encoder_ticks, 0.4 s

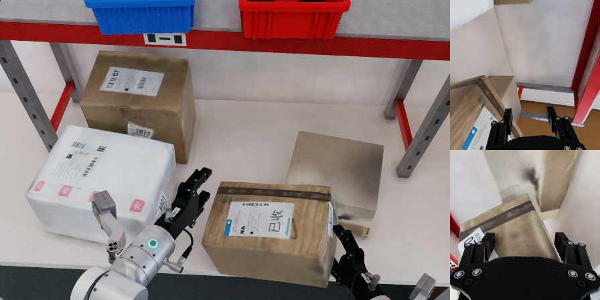R joints -12 32 -10 -101 126 9 -6, 481 -197 106, 89 40 -23, -28 7 -96, 72. L joints -8 20 29 -117 -110 -16 35, 511 55 235, 89 -38 -25, 25 -5 97, 50. Camera 107 -17 868, 61 5 -79, 9 -100 0
1911,2415,1937,897,3487,2148,1982,72,1957,2278,2381,722,791,1869,2441,50

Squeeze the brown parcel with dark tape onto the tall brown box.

1908,2418,1936,938,3482,2171,2016,72,1978,2275,2393,763,793,1879,2387,50
